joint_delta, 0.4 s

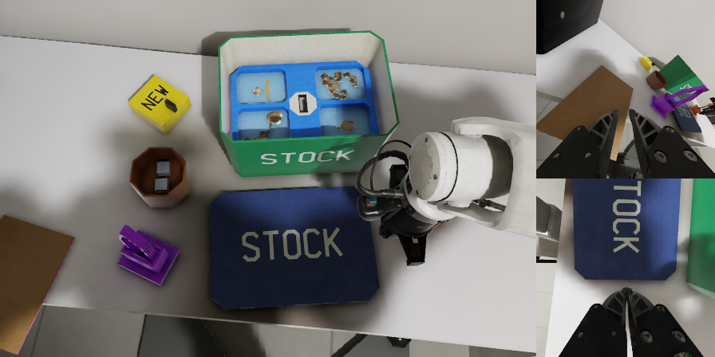R joints 13 -40 -41 -113 36 36 40, 327 -156 56, -3 14 -99, 99 16 0, 0. L joints -10 62 42 -105 -70 18 -47, 143 436 72, 79 -32 -52, 6 -81 58, 17. Camera 88 12 787, 39 4 -92, 9 -100 0

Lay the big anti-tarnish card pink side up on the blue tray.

L369525623745337575324510
